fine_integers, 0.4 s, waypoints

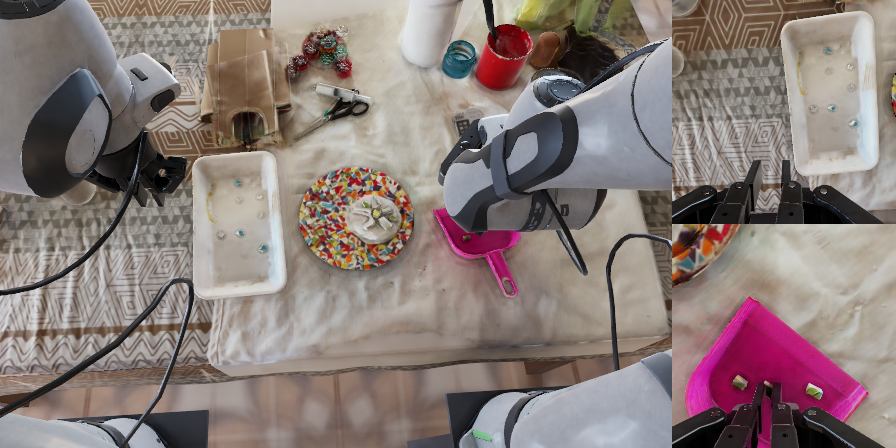R 358 -297 30, -1 0 -100, 77 -64 -1, 8. L 346 221 206, 0 1 -100, -5 -100 -1, 21. Camera -3 -2 863, 41 -5 -91, -6 -100 2
35799,-29659,2994,-28333,-13386,151,849,34565,22101,20594,-31350,859,25,2080

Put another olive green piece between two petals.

35507,-27154,7617,-29366,-10921,69,0,34567,22166,20594,-31349,935,61,2141
